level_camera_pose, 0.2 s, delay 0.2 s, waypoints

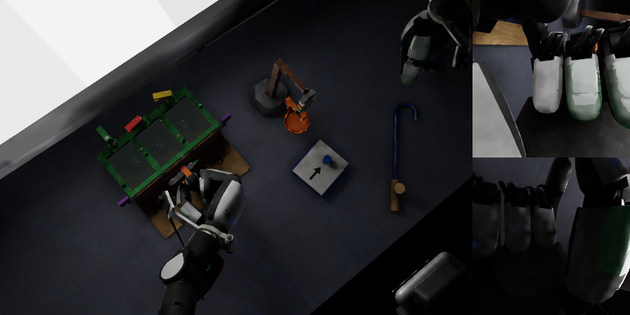R 358 1128 425, -64 30 -71, -14 -95 -27, 11, tips 30 92 68, 32 55 71, 19 75 5, 35 73 -7, 50 72 -24. L -84 1150 213, -32 87 38, 76 0 65, 30, tips 38 -106 66, 38 -50 69, 19 -76 8, 34 -74 -5, 46 -74 -24. Camera 1218, 0 97 22, 100 0 0
R590782356436530429486405473011t500500500i500500500m500500500r500500500l500500500 L479788303468587538576500565030t500500500i500500500m500500500r500500500l500500500

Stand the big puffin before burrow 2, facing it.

R590782356436529429486405474016 L479791303468587538577500564000
